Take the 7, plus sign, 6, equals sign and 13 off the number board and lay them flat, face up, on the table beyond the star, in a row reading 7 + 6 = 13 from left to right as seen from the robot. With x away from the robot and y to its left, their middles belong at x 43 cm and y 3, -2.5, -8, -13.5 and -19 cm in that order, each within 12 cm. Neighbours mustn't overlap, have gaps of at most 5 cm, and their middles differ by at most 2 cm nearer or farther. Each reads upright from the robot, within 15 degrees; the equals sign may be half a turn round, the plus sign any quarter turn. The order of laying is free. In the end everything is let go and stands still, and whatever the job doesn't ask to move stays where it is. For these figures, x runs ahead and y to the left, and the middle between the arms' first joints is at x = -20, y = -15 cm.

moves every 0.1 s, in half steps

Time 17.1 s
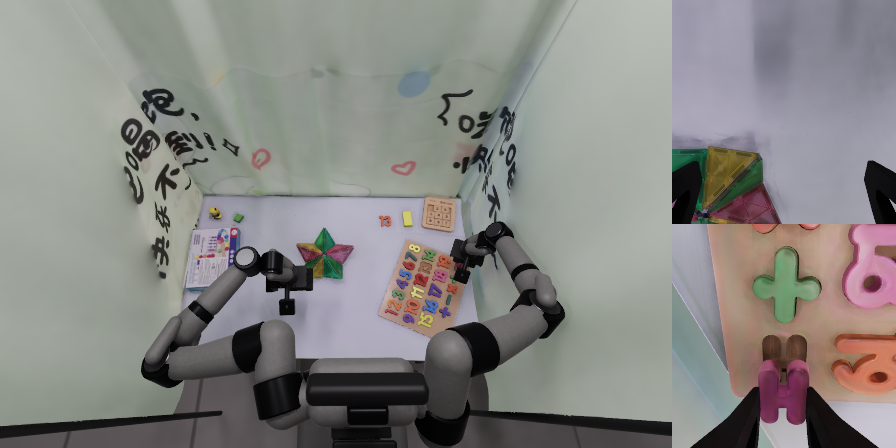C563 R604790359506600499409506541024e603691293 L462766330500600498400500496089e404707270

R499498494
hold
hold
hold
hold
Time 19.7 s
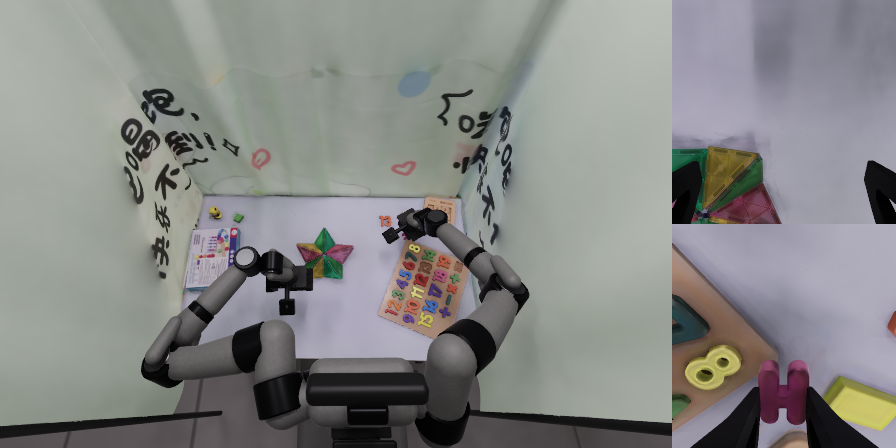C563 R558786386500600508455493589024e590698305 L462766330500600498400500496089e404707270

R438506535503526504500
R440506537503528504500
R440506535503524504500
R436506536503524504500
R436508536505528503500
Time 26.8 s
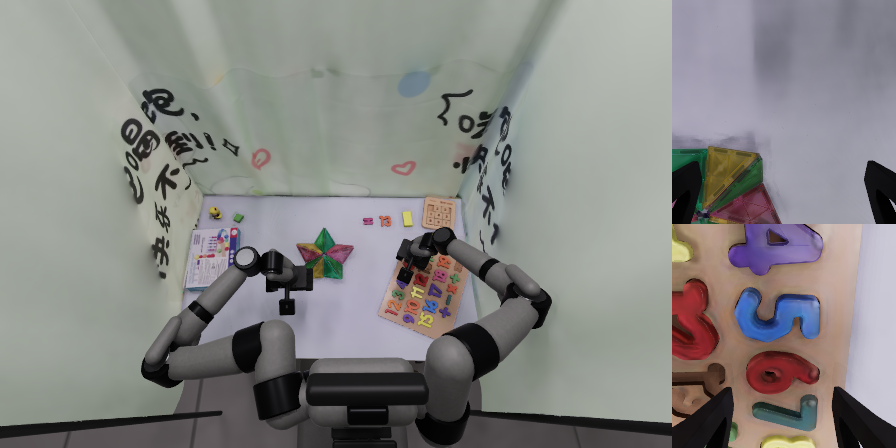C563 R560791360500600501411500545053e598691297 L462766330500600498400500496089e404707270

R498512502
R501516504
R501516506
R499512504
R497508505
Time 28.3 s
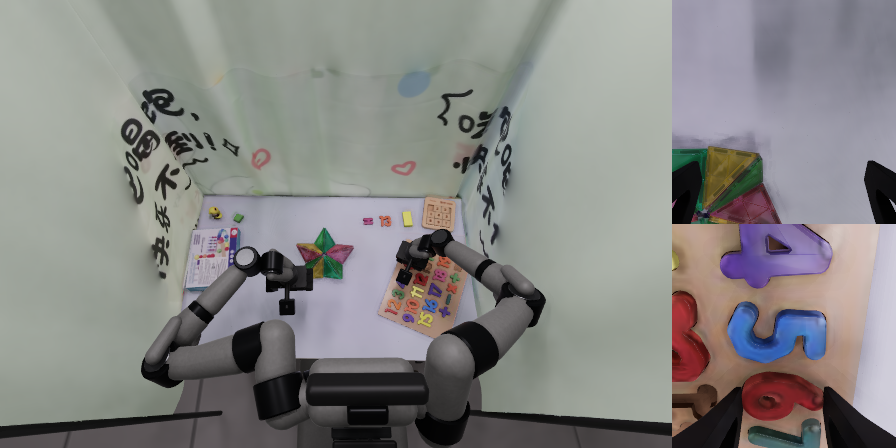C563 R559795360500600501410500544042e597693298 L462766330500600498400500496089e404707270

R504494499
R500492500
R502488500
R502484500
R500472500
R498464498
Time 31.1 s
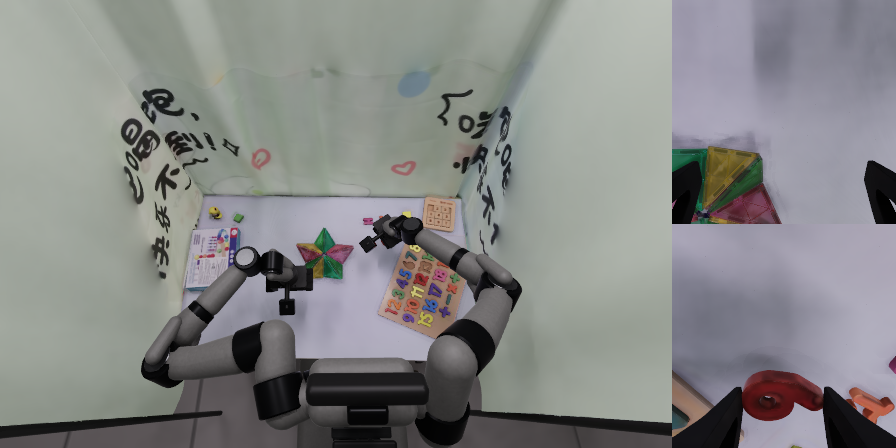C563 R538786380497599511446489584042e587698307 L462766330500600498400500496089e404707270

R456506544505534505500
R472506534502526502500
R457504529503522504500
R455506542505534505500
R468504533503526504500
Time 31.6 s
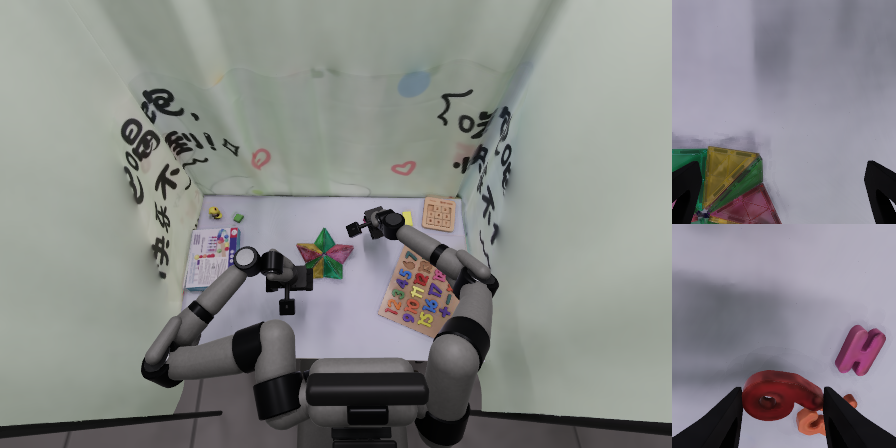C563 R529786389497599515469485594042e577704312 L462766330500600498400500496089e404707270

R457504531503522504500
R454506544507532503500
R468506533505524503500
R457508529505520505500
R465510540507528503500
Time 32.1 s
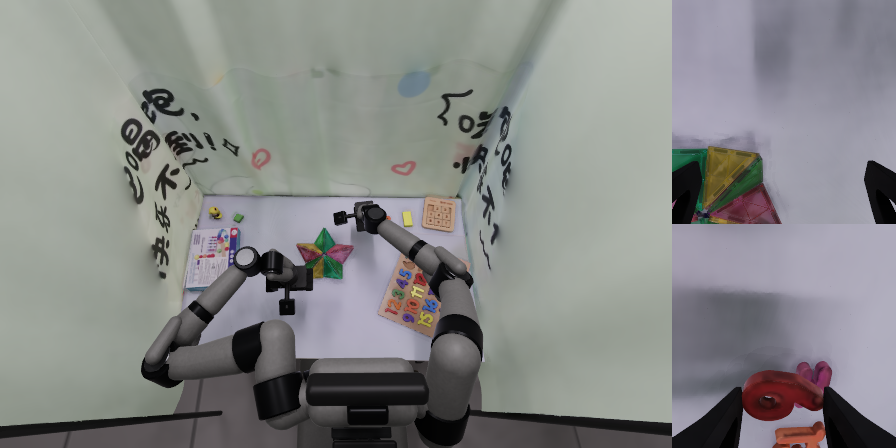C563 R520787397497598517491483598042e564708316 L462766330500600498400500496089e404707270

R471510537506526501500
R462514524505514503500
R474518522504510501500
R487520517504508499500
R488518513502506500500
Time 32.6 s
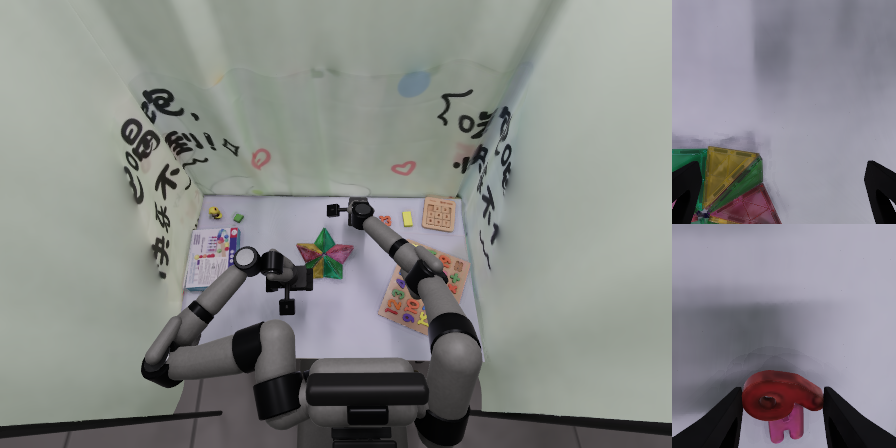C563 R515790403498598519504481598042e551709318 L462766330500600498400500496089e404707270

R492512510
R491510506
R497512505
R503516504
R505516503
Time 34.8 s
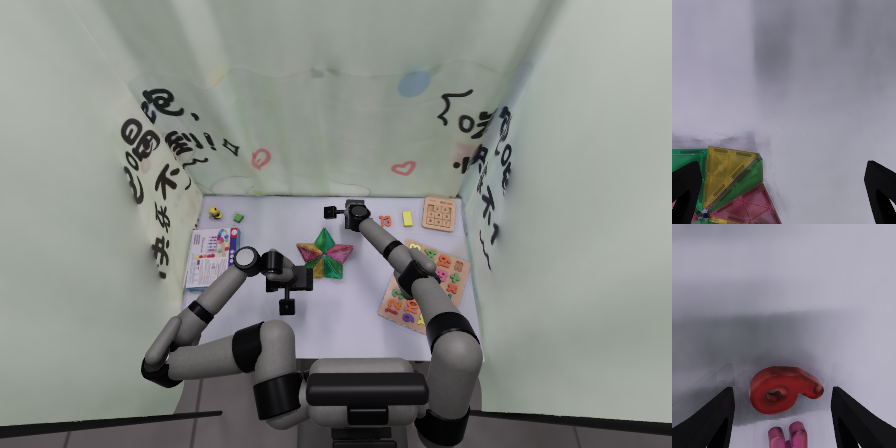C563 R512792402497598521502479598051e550710317 L462766330500600498400500496089e404707270

R540456467497488496500
R563470457495484495500
R568488445493482495500
R568496443493484495500
R562494444493482495500
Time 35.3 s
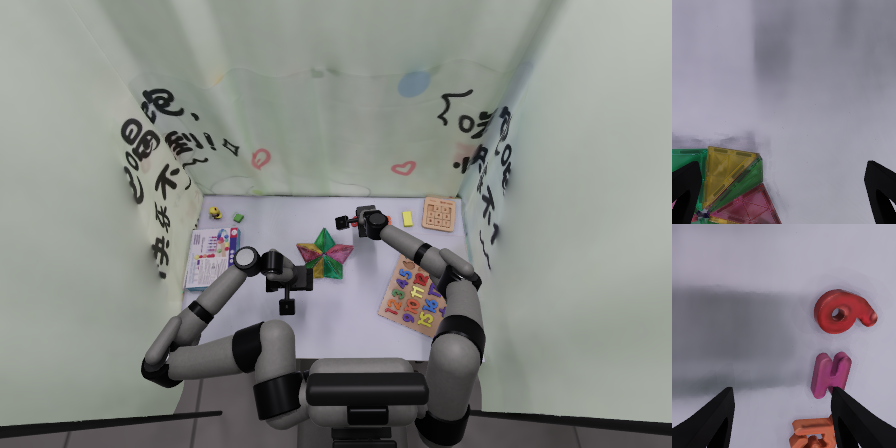C563 R523787391497598519486481597051e572706313 L462766330500600498400500496089e404707270

R555494442493478495500
R539498461495486497500
R541498461495488497493
R543496448494482499493
R549496439493478497500
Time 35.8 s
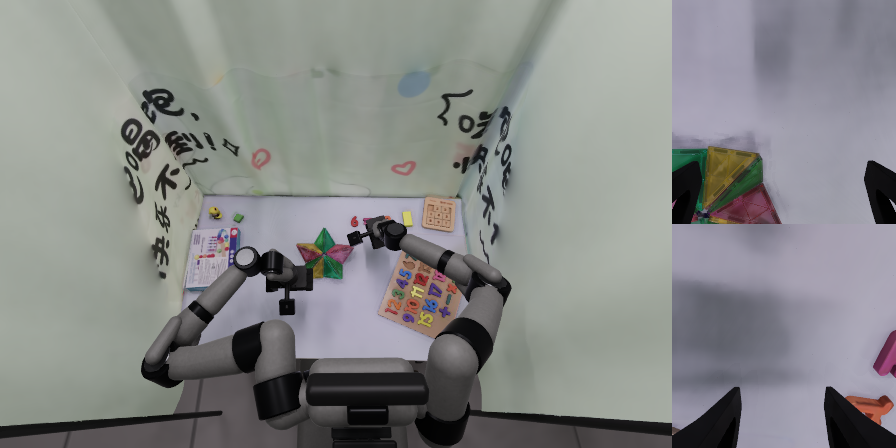C563 R533786379497599514469485594044e585701307 L462766330500600498400500496089e404707270

R544498467497488496500
R540496465498488498500
R535492452498480498500
R547494441495478497500
R542496467497490496500
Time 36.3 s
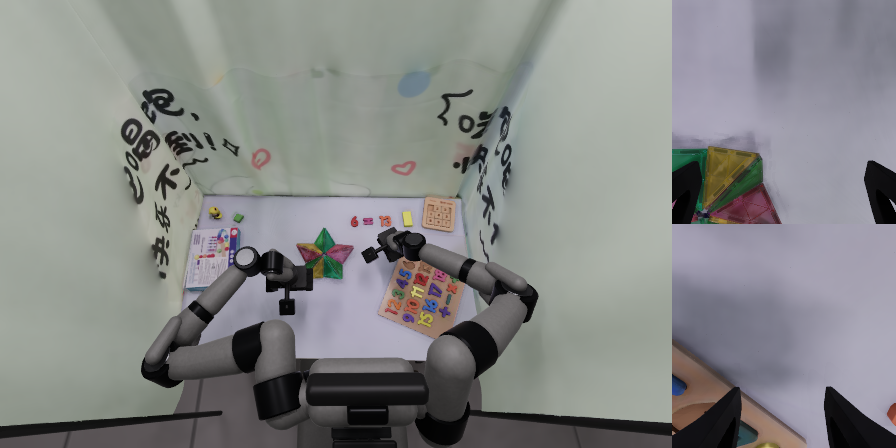C563 R543787368497599511456489589044e595694300 L462766330500600498400500496089e404707270

R540494467497488496500
R537492454498480498500
R549494441495478497500
R544496467497488496500
R539494470499488496500
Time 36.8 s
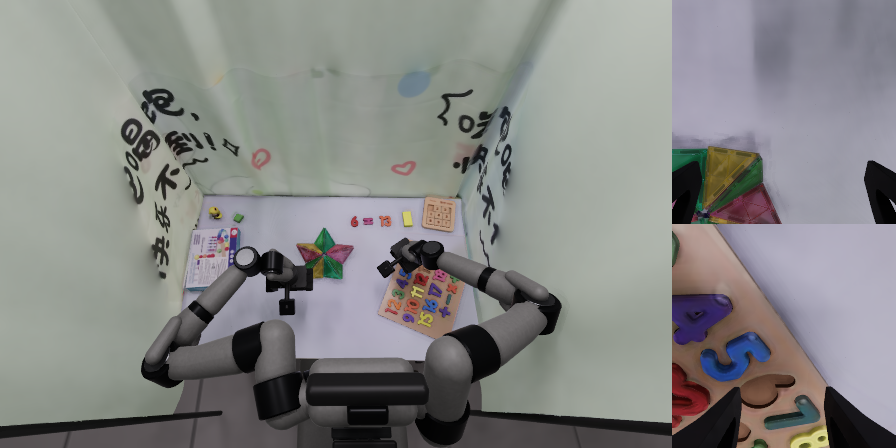C563 R553786357498600508444492582044e601687293 L462766330500600498400500496089e404707270

R536492456500480498500
R549494441495478497500
R542496465497488496500
R536494468499488496500
R536492454498480498500
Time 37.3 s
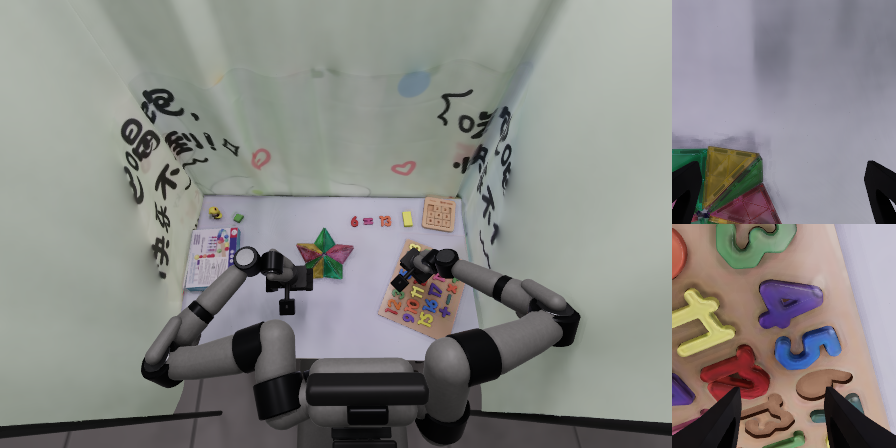C563 R561786347499600506431495572044e605682286 L462766330500600498400500496089e404707270

R547494439495478497500
R540496465499488496500
R532494467500486498500
R536492454498480498500
R551494439495478497500
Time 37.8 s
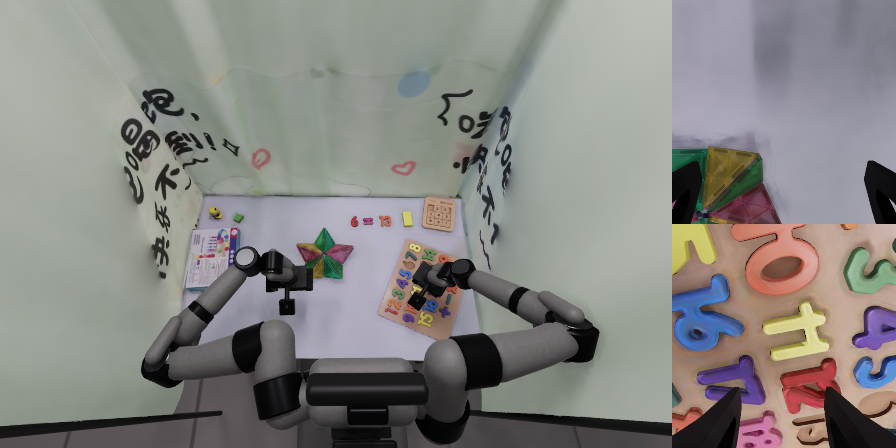C563 R569785336500600504421497561044e608676279 L462766330500600498400500496089e404707270

R539496463497488496500
R532496467497488496500
R534498456498482498500
R542500447495482497500
R534498465497488496500
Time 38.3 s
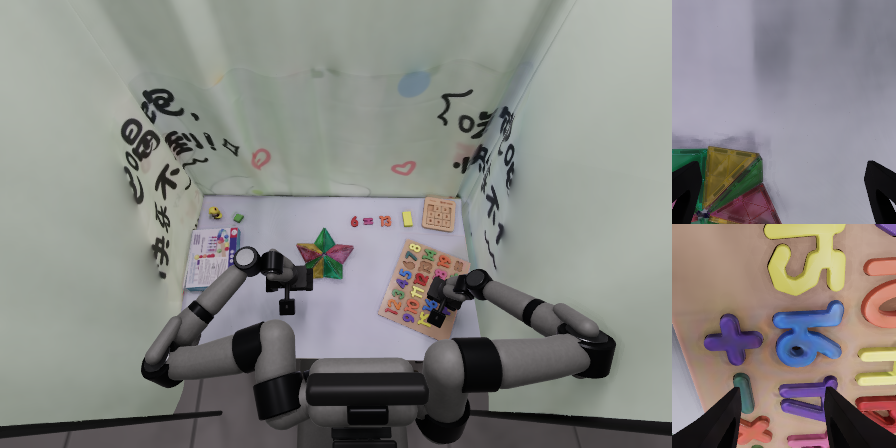C563 R581786324503600501413502548044e610672272 L462766330500600498400500496089e404707270

R520500478500490500500
R518506478500490500500
R521510471496492499500
R518508478498494498500
R515506485
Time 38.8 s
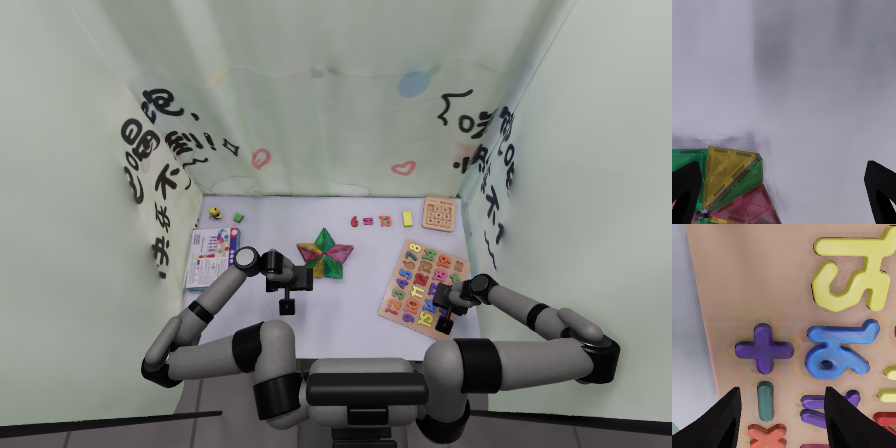C563 R584787321503600501409502541044e610671270 L462766330500600498400500496089e404707270

R511510485
R508512490
R507514493
R507514493498500498500
R505514495
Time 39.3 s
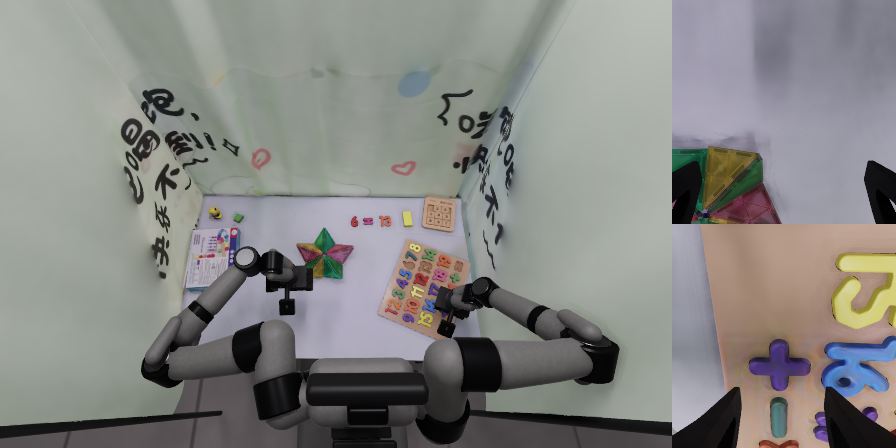C563 R585789318503600500409503541044e610672270 L462766330500600498400500496089e404707270

R503512495
R504510497
R504506497
R505504497
R504502499
R506502499
R505502497
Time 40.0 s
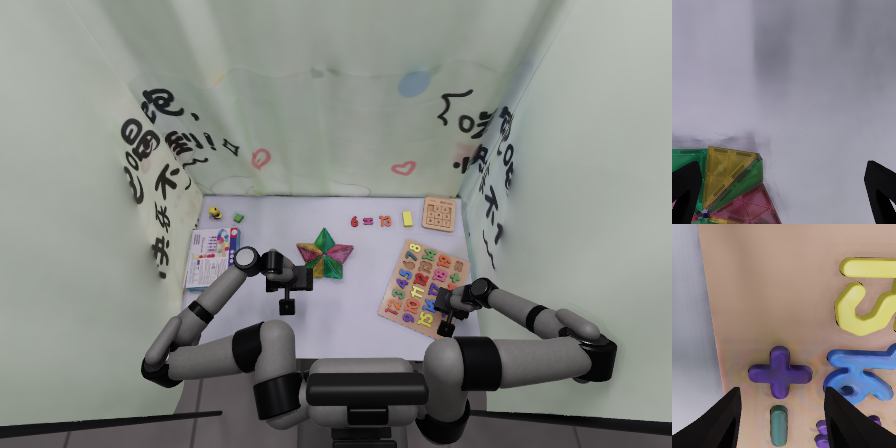C563 R585791318503600500409503540044e610672270 L462766330500600498400500496089e404707270

R504502497
hold
hold
hold
R502506502
R503514504
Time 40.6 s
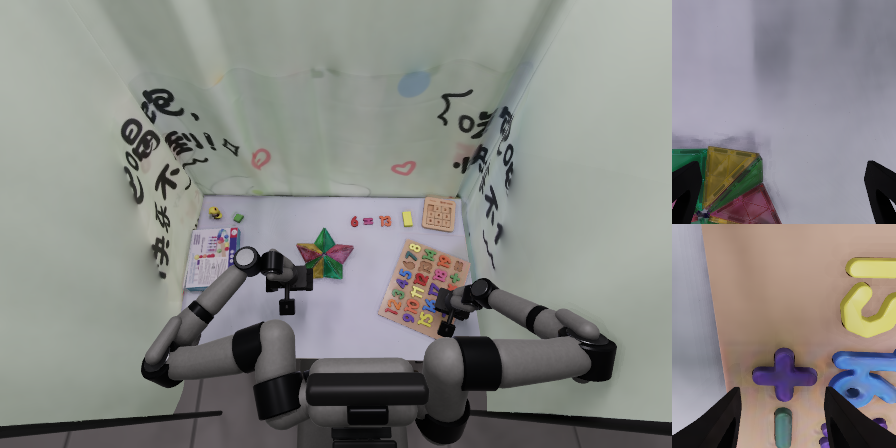C563 R586792318504600500409504541044e610673271 L462766330500600498400500496089e404707270

R499518504
R495516505
R497512505
R499508506
R497504507
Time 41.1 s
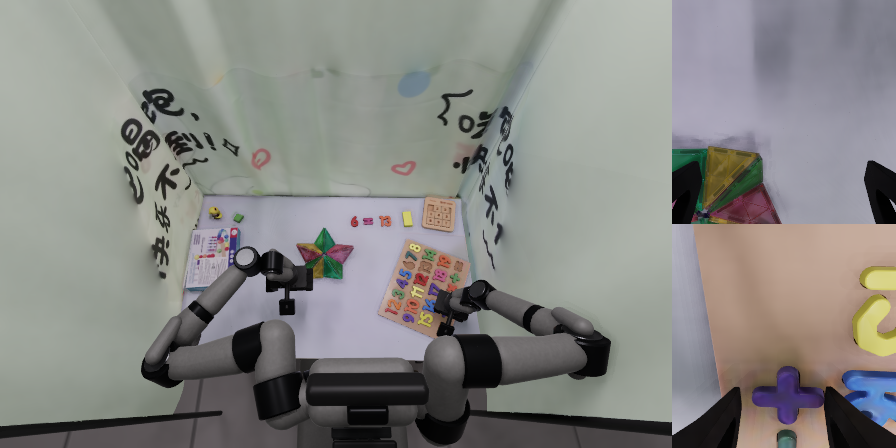C563 R586795317504600499409504541044e610675273 L462766330500600498400500496089e404707270

R497502507
R497500507502498500487
R499500506500498500487
R499498506500498500493
R499498504500500500494
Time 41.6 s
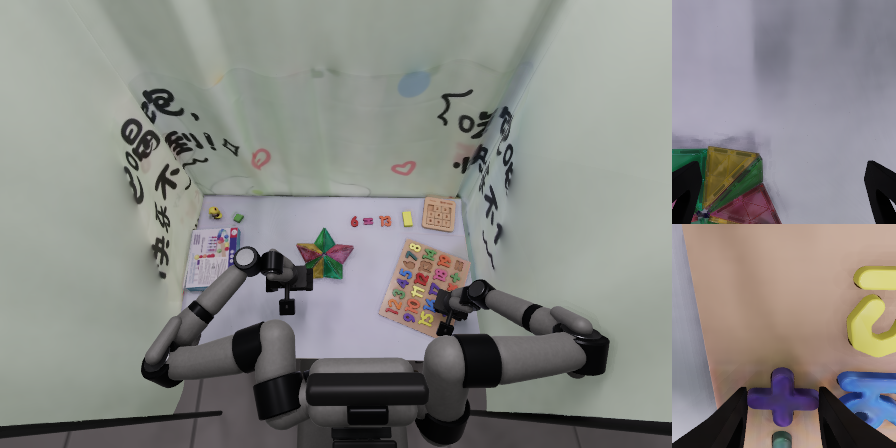C563 R586796318504600499409504541037e610675273 L462766330500600498400500496089e404707270

R498498502500500500494
R498498502500500502504
R500496500
R500496498
R497494496
R497492496
R497488495
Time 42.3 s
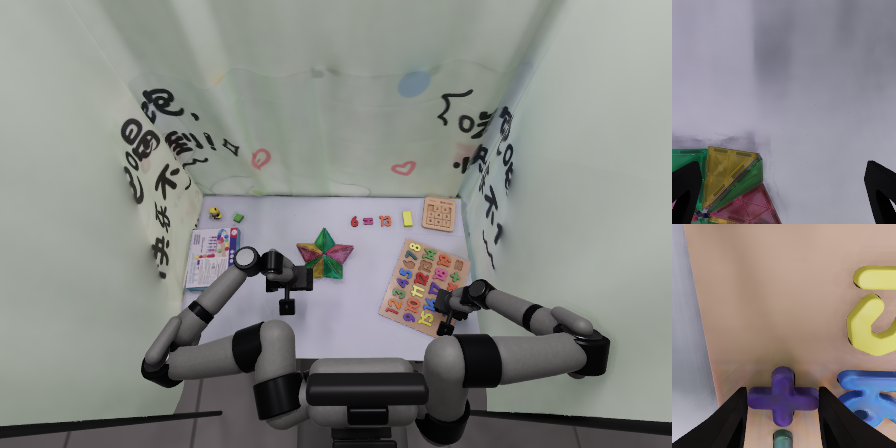C563 R586795319504600500409504541037e610675272 L462766330500600498400500496089e404707270

R497484496
R497474496
R497466496
R497476496
R501490494
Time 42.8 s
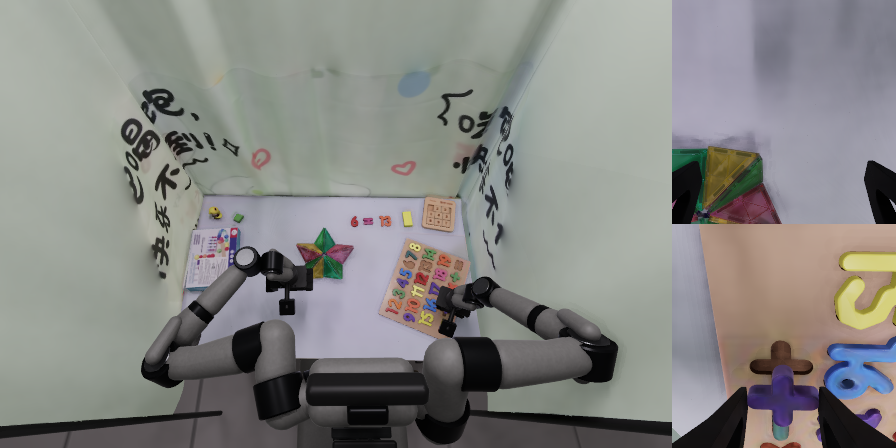C563 R586790319503600501409502541037e610672270 L462766330500600498400500496089e404707270

R498498492
R496498493
R496498493
R496498493
R499500494
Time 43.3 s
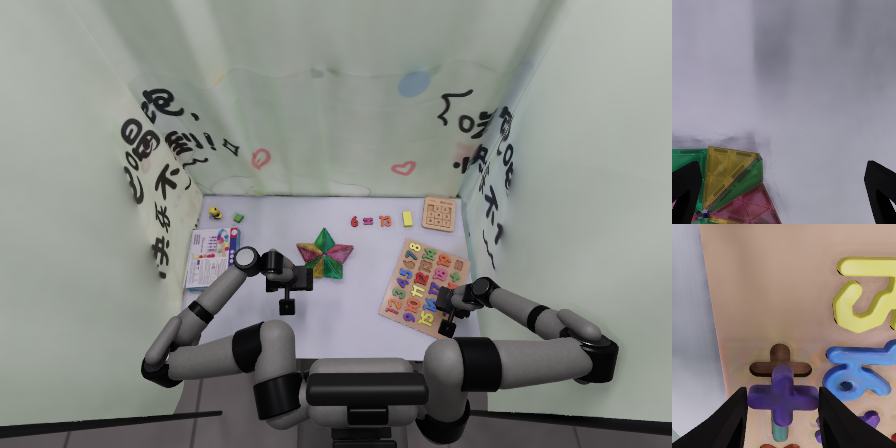C563 R586790319503600500409503541037e610672270 L462766330500600498400500496089e404707270

hold
hold
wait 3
R483490516502506500500
R468480531502512502500
R453482550507516505500
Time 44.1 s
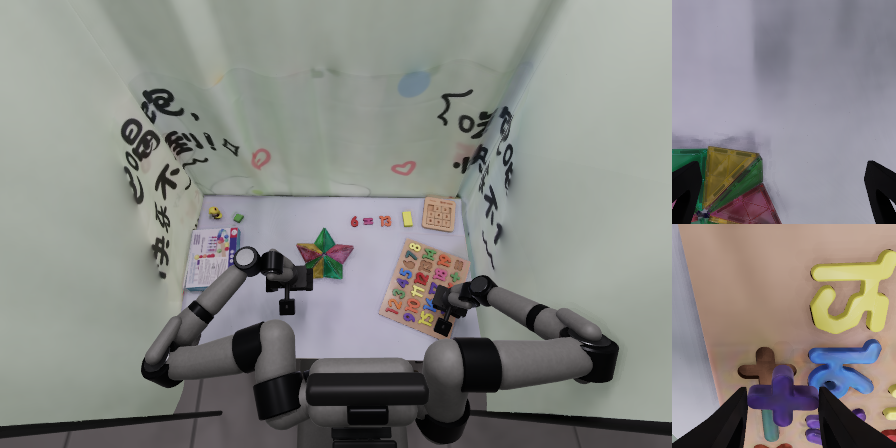C563 R582788320502600499411502546037e610672271 L462766330500600498400500496089e404707270

R450490565509518504500
R446496558507518505500
R444500556507518505500
R443504552507518505500
R441504553505518505500
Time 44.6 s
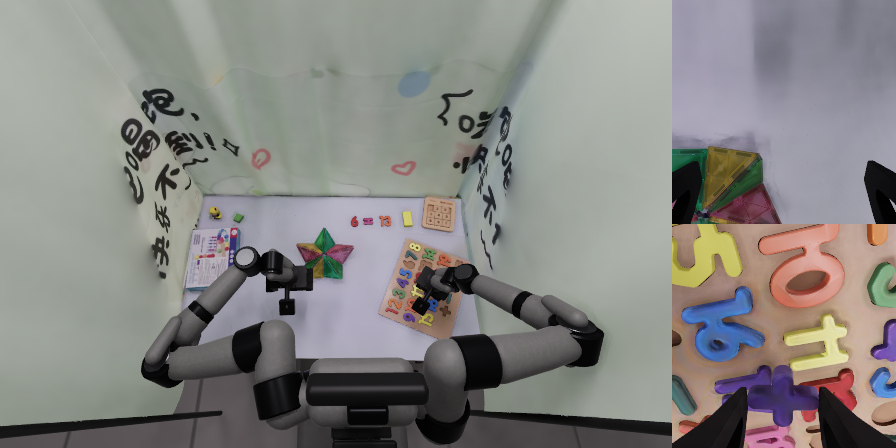C563 R571786334500600505419497559037e609675277 L462766330500600498400500496089e404707270

R462502532503510504500
R464502534505512503500
R460504545505520503500
R444502556505520505500
R462504536505510503500
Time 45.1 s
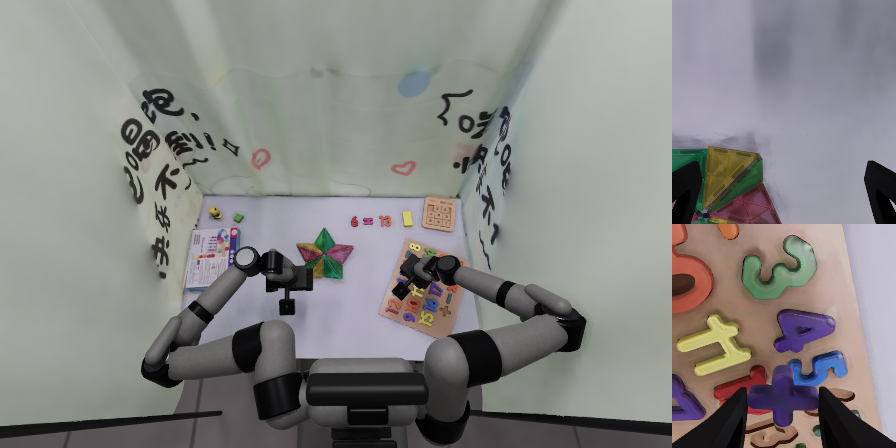C563 R558785345496599509428491569037e606681285 L462766330500600498400500496089e404707270

R472508534504512501500
R464506546504520501500
R446504558505520503500
R461502537505510503500
R468506533503514504500
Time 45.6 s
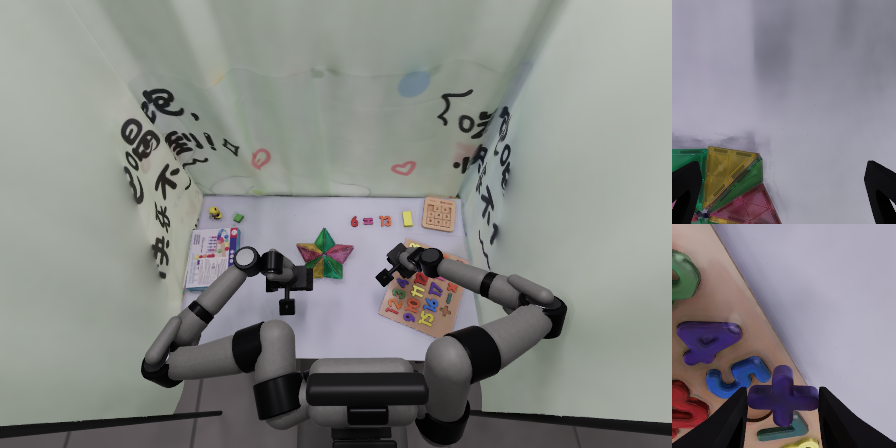C563 R549786354495599513438487577037e602687292 L462766330500600498400500496089e404707270

R464506544505520503500
R446504556507520505500
R460502533503512504500
R468506531502514502500
R464506546505520503500
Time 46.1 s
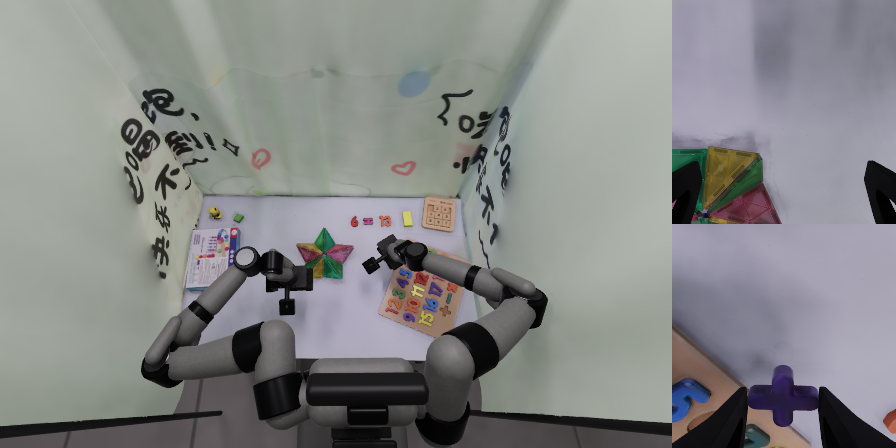C563 R540786364495598517450483585037e597693298 L462766330500600498400500496089e404707270

R448504557505522505500
R460502533503512504500
R463506530503512504500
R462506544505520503500
R448504555505522505500
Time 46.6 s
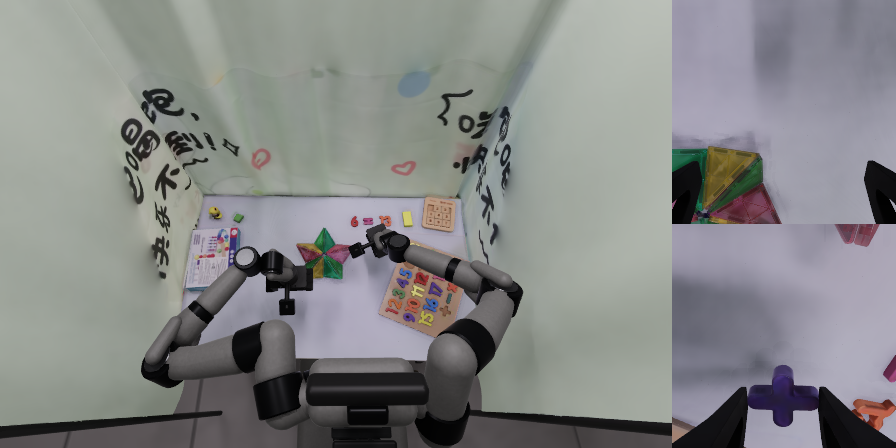C563 R531786374496598522462478590037e589700304 L462766330500600498400500496089e404707270

R457502531503512504500
R463504530503512504500
R464506544505520503500
R452504555505522503500
R456500533505510503500
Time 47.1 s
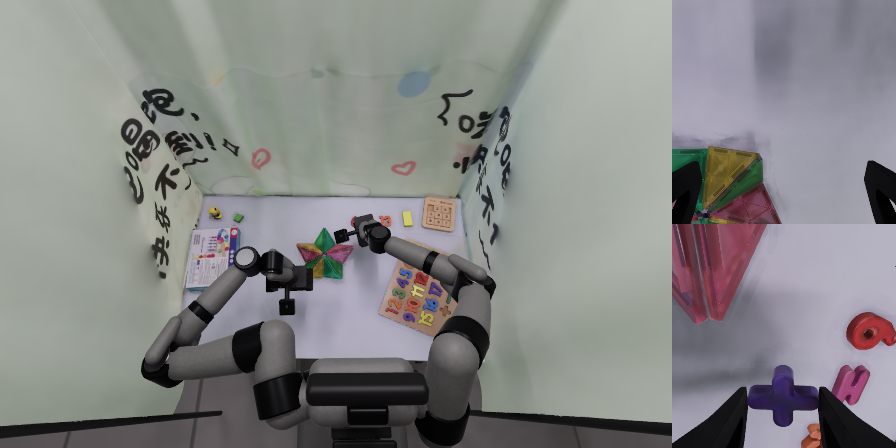C563 R518786385494597525476474594037e576706311 L462766330500600498400500496089e404707270

R460502533505512503500
R463504546505520503500
R450504557507522503500
R456498533507512503500
R457504529505512503500
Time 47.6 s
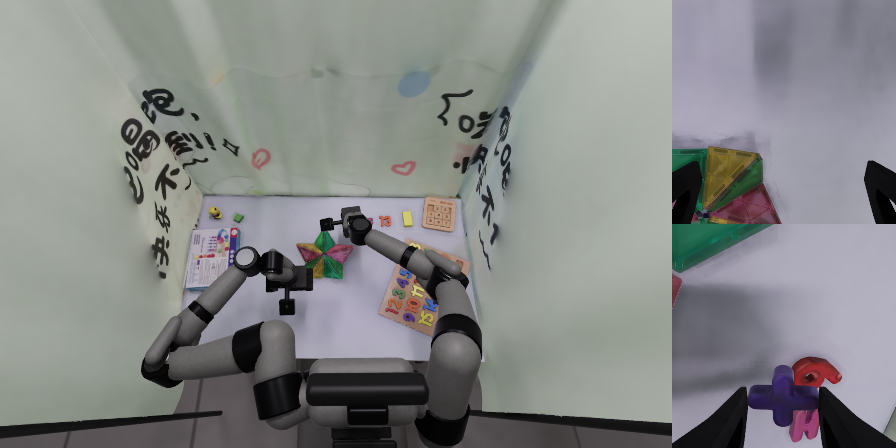C563 R508786394495596528488471595037e563710315 L462766330500600498400500496089e404707270

R468510541507516503500
R468510543507516503500
R464506526505510503500
R473510520504506501500
R484516520504504499500
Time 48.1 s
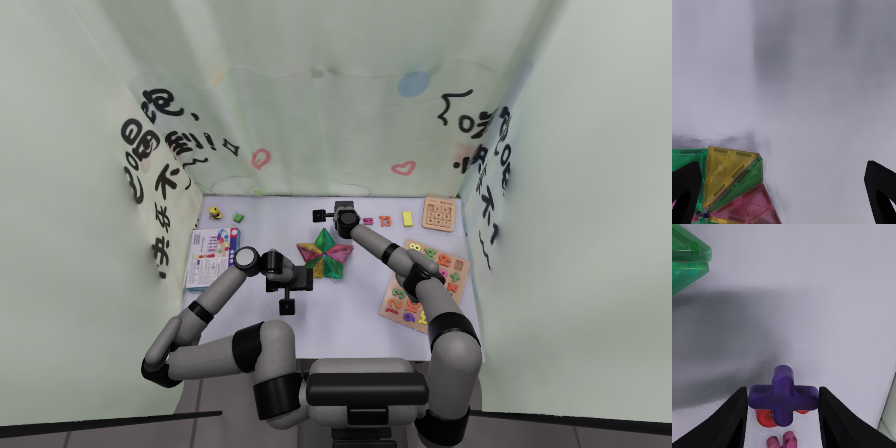C563 R502788401497595531498469595037e550712317 L462766330500600498400500496089e404707270

R487518517504504499500
R486514513
R488510511502502502500
R495510507
R501512504
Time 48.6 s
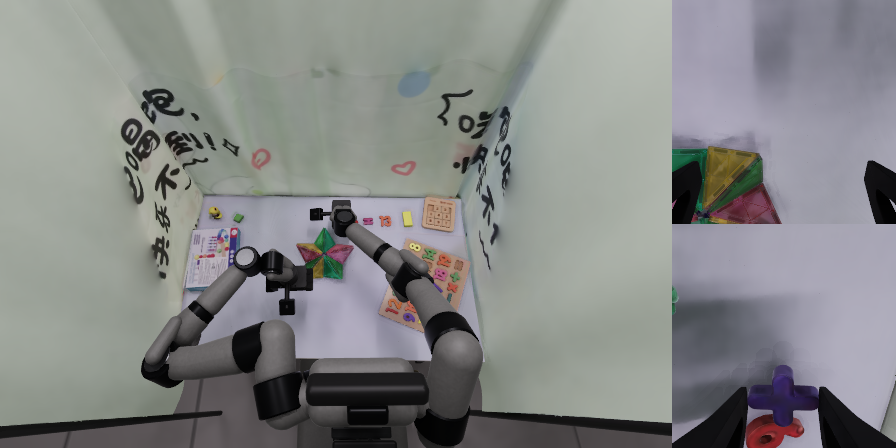C563 R500791403497595531500469595037e543712317 L462766330500600498400500496089e404707270

R500516502
R501516504
R501514504
R500510502
R500506502502502500514
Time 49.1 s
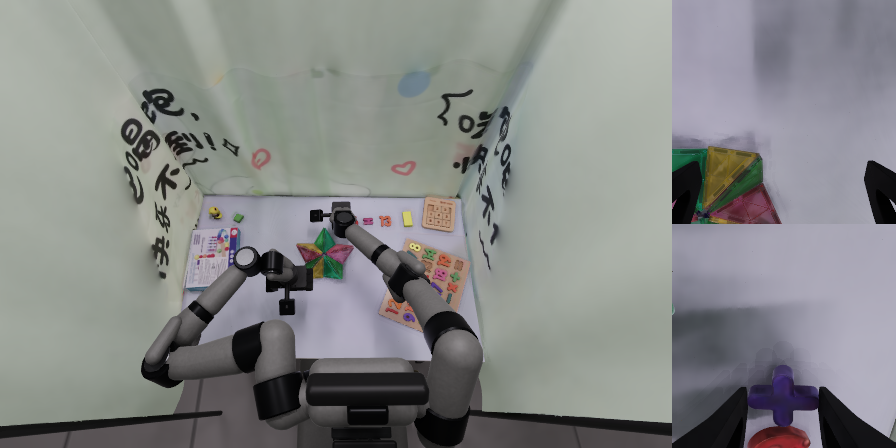C563 R500793404497595531500469595039e541712317 L462766330500600498400500496089e404707270

R503504504504502499510
R503504504504502499506
R505504503
R503502504
hold
